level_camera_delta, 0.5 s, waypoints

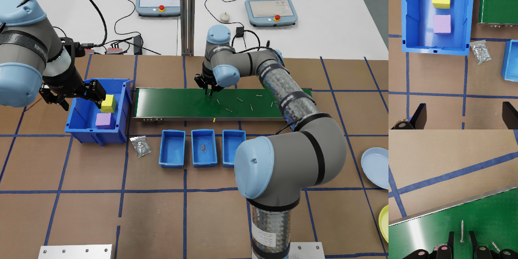R 85 888 642, 0 100 0, 96 0 -28, 20. L -298 609 381, 1 100 1, 100 -1 7, 88. Camera 915, 2 89 46, 100 -2 0

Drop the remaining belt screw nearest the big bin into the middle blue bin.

R502504504499501500500
